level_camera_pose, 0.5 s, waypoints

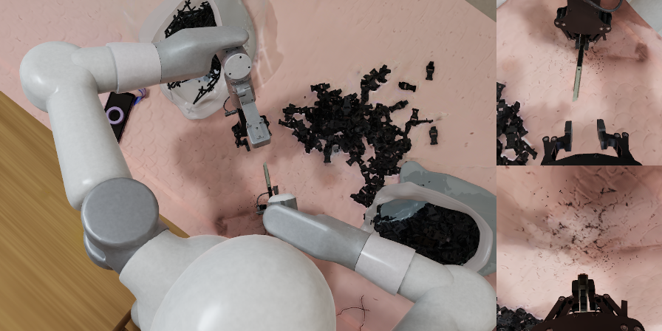R 64 1123 104, -4 98 18, -98 0 -17, 11. L 15 1045 254, 19 84 -51, -94 0 -35, 32. Camera 1194, 0 98 18, 100 0 0
R516781276496598518402500483011 L504761314519584449406500465032

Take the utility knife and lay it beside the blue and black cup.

R516773276496597522402500480000 L510761307511584447402500479032
